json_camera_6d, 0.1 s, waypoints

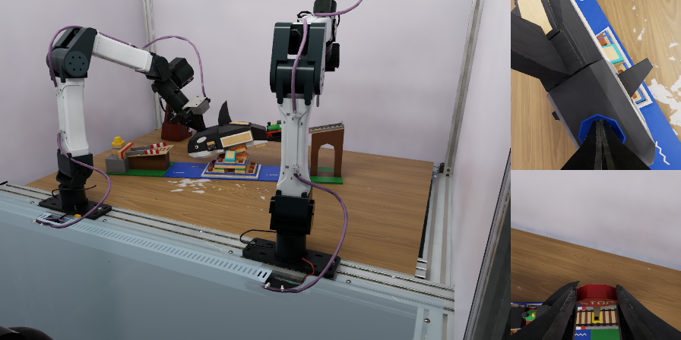R 180 -290 1195, 11 14 98, 99 2 -12, 31. L -163 -124 1304, 62 73 29, -47 64 -61, 0. Camera 503, 0 -93 -37
{"right": {"position": [0.180, -0.290, 1.195], "rotation": [0.039, -0.990, 0.138, 0.993, 0.022, -0.118], "gripper": 0.031}, "left": {"position": [-0.163, -0.124, 1.304], "rotation": [0.629, -0.246, -0.737, -0.467, 0.639, -0.612], "gripper": 0.000}}

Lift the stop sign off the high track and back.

{"right": {"position": [0.180, -0.291, 1.195], "rotation": [0.039, -0.990, 0.137, 0.993, 0.023, -0.119], "gripper": 0.019}, "left": {"position": [-0.160, -0.110, 1.274], "rotation": [0.561, -0.049, -0.826, -0.609, 0.652, -0.452], "gripper": 0.000}}
